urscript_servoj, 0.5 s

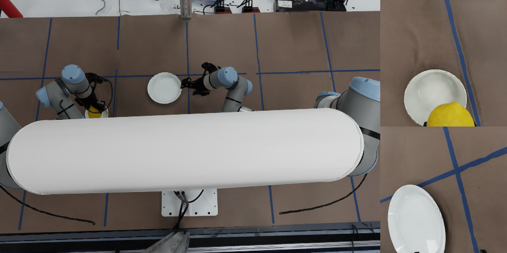R joints 32 -54 79 -34 111 98, 479 -8 62, 16 59 -79, -22 -76 -61, 78. L joints -46 -89 -119 -93 -125 -36, 366 439 126, -12 3 -99, -28 -96 0, 55. Camera -150 -18 1437, 30 0 -95, -4 -100 -1
servoj([0.5573, -0.9502, 1.3866, -0.6011, 1.9447, 1.7078]) # right
rq_move(29) # right
servoj([-0.8059, -1.5507, -2.0802, -1.6227, -2.1851, -0.6221]) # left
rq_move(95) # left

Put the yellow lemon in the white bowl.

servoj([0.5481, -0.9054, 1.3083, -0.5667, 1.9329, 1.7078]) # right
rq_move(146) # right
servoj([-0.7652, -1.5008, -1.9967, -1.8751, -2.0906, -0.7147]) # left
rq_move(213) # left
